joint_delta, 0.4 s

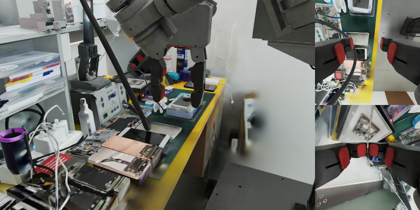R joints 19 95 90 83 110 33 35, 640 -93 100, 49 53 -69, -74 68 -1, 2. L joints -152 -97 158 -111 -70 122 -25, 290 155 132, -1 0 -100, -100 -8 1, 106. Camera -9 860 438, 43 -81 -39, -88 -47 0

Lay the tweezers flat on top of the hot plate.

R490506521469499465519498 L500497502497499500494499
